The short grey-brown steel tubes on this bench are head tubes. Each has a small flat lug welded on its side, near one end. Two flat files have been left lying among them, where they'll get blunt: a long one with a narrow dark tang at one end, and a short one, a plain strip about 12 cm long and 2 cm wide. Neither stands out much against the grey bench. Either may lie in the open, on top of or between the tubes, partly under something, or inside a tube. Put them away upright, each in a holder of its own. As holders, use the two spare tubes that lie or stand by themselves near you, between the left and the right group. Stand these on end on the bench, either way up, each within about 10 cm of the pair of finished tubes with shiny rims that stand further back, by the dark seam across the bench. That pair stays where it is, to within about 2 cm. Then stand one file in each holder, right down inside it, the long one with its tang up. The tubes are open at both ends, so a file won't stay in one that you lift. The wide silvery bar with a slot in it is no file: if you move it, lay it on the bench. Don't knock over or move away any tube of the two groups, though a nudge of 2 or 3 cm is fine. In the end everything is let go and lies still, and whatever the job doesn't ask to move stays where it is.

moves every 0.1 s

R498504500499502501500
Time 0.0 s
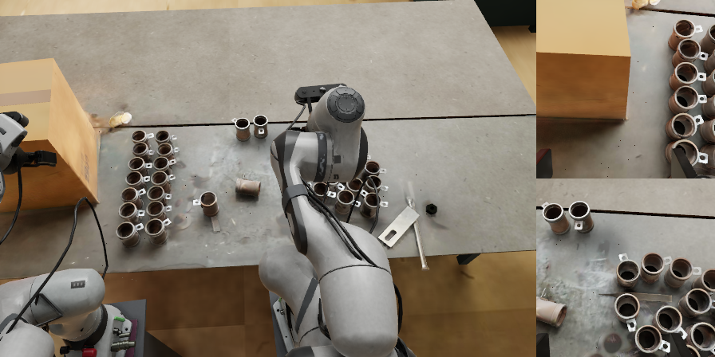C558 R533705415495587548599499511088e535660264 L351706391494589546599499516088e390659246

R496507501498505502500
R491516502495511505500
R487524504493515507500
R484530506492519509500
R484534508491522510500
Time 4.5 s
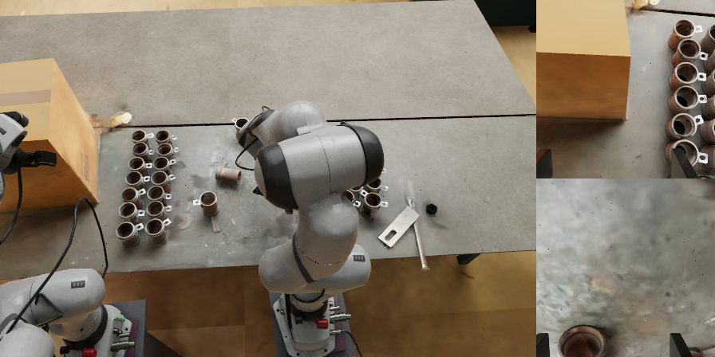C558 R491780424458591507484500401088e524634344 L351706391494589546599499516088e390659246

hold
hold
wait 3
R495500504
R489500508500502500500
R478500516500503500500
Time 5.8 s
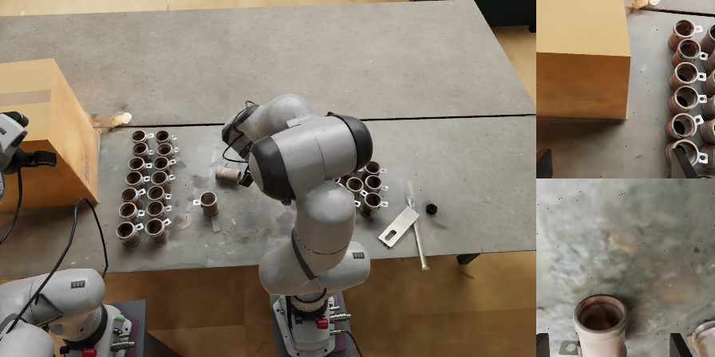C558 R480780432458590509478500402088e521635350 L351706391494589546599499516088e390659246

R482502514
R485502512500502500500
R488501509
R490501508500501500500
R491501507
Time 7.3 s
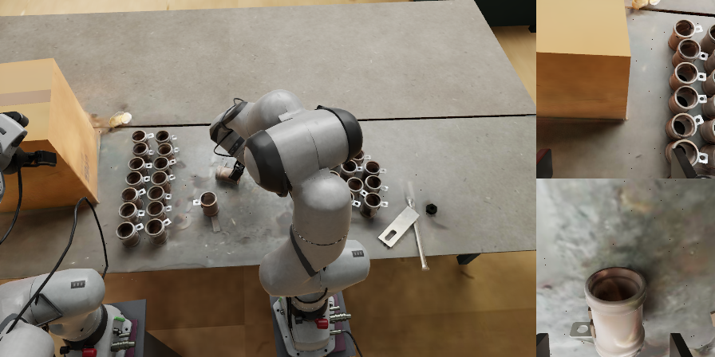C558 R471781439459590511473500404088e519638356 L351706391494589546599499516088e390659246

hold
hold
hold
hold
hold
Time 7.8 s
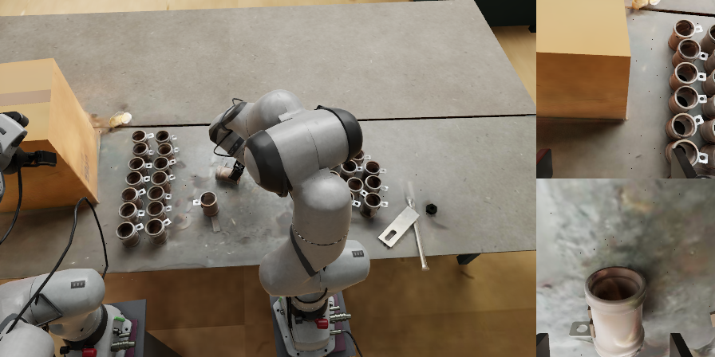C558 R471781439459591511473500404088e519638356 L351706391494589546599499516088e390659246

hold
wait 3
R498503500
R497507500500499502500
R493516501500499503500
R490524503501499504500
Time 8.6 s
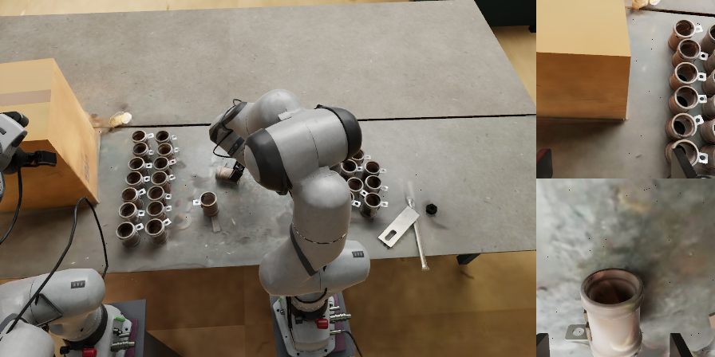C558 R470783438458590511474499404088e518639358 L351706391494589546599499516088e390659246

R487531505502499504500
R486535506502498504500
R486533507501499503500
R486530509
R489522509
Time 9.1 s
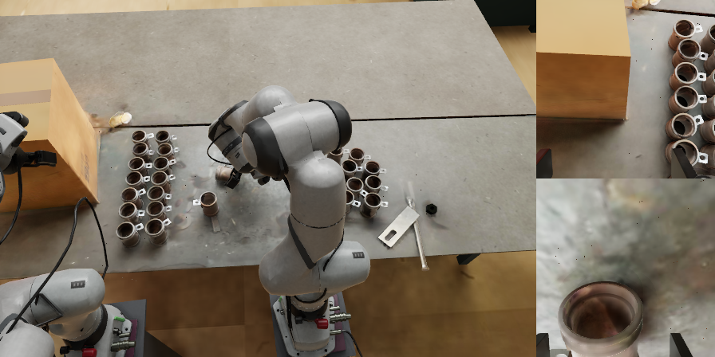C558 R466794438455589510475498403088e517644368 L351706391494589546599499516088e390659246

R491516508
R495508506
R497503505
R499500504
R500499503
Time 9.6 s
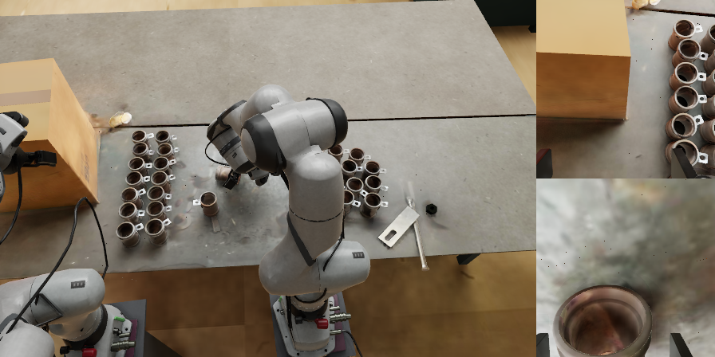C558 R464797440455589510475498403088e516647372 L351706391494589546599499516088e390659246

R500500502502500500460
R500500501502500500460
R500500501502499500460
R500500500501499500460
R500500500501500500460
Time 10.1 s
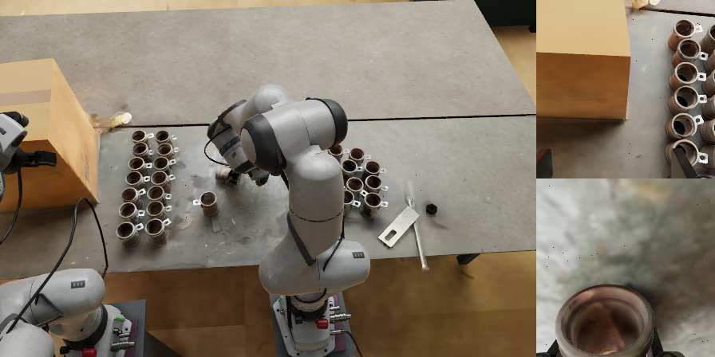C558 R464797440454588511475499403057e516647372 L351706391494589546599499516088e390659246

R500500500500500500460
R500500500500500500460
R500500500500500500460
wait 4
R500495500
R500490500
R500478500
R500465500
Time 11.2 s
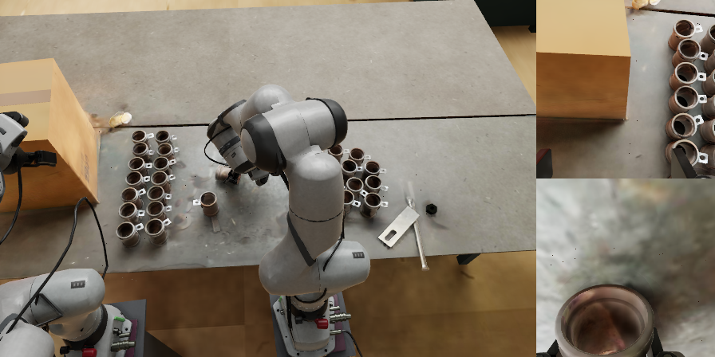C558 R464796441455588511475500403057e516647371 L351706391494589546599499516088e390659246

R500453500
R500445496
R500449491
R501456488
R502469486
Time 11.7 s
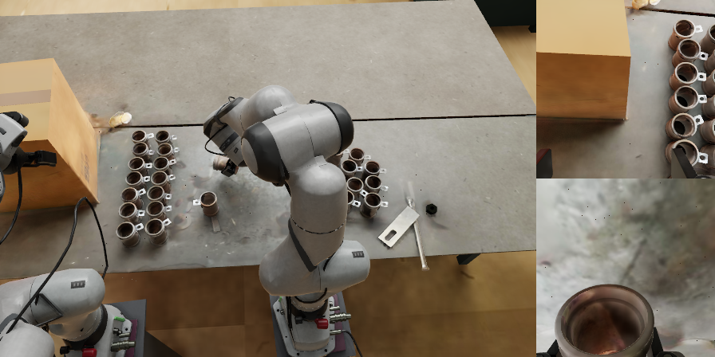C558 R463784443455588514475502403057e517642363 L351706391494589546599499516088e390659246

R503479486
R503486487497500501490
R503489489497500501490
R502489490497500501490
R501488491
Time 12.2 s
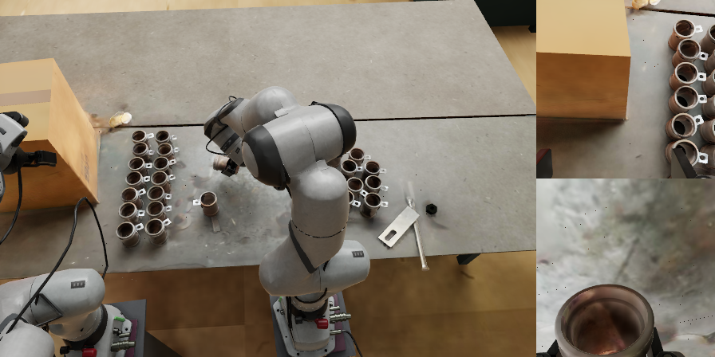C558 R464782442455588513475501403057e517640361 L351706391494589546599499516088e390659246

R501488492
R500490494
R500494496
R500499498
hold
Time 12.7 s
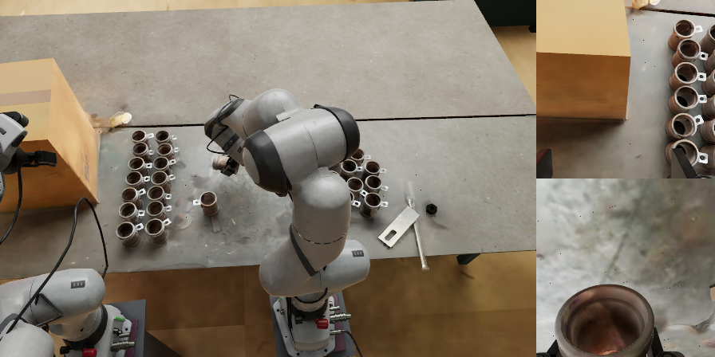C558 R464778440454588511475499403057e518638356 L351706391494589546599499516088e390659246

R500503502
R500503503
R499503503
R499503503
R499503503
R499503503
R499502503
R499502503
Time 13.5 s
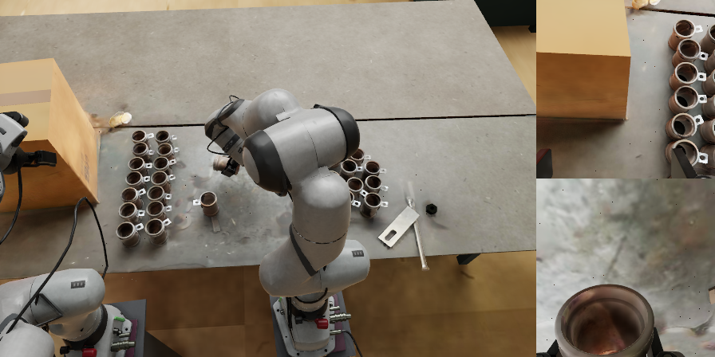C558 R464779439454588511475499403057e518638357 L351706391494589546599499516088e390659246

R499501503
R499500503
R499500502
hold
hold
